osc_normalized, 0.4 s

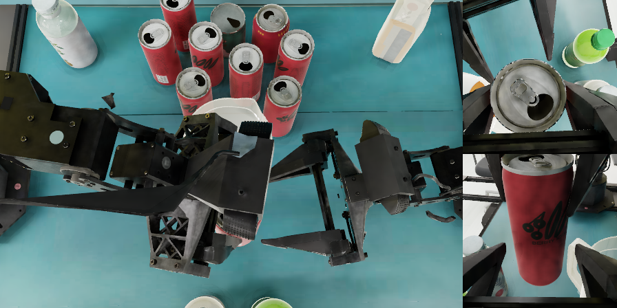R -77 -29 270, -16 96 -22, 99 16 0, 64. L -85 1 311, -12 -56 -82, -98 18 1, 55. Camera -165 6 807, 28 1 -96, 0 -100 -1

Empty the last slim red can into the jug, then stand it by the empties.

[-0.018, 0.120, -0.031, 0.000, 0.000, 0.000, -0.93, 0.000, 0.000, 0.000, 0.000, 0.000, 0.000, -0.33]
